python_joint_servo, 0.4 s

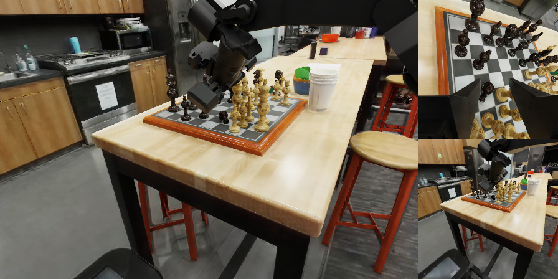R joints 10 132 134 -55 26 -8, 576 30 98, 62 -32 -72, 2 -91 42, 41. Camera 157 432 270, 67 -58 -46, -67 -74 -4
arm.servo_j([0.183, 2.295, 2.337, -0.960, 0.447, -0.142])
arm.gripper.move(0.041)

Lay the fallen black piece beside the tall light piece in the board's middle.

arm.servo_j([0.188, 2.236, 2.315, -0.973, 0.449, -0.136])
arm.gripper.move(0.057)
